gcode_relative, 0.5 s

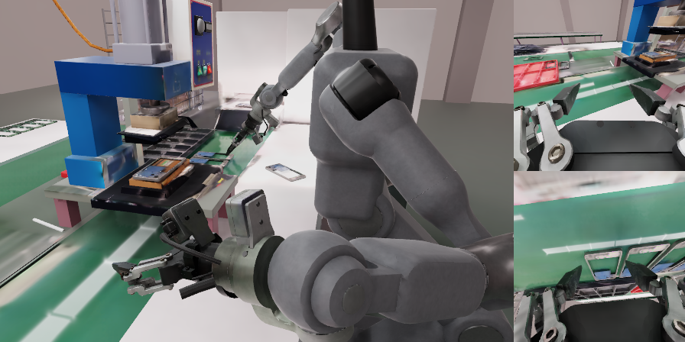R 464 -513 30, 59 1 -81, 0 100 1, 83. L 300 464 203, 90 -35 -27, -37 -93 -2, 88. Camera 34 862 511, 21 -91 -37, -97 -23 1

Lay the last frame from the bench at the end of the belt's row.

T1 G91 G1 X-42.2 Y-0.2 Z42.2 A0.0 B0.4 C-0.1 S87.7
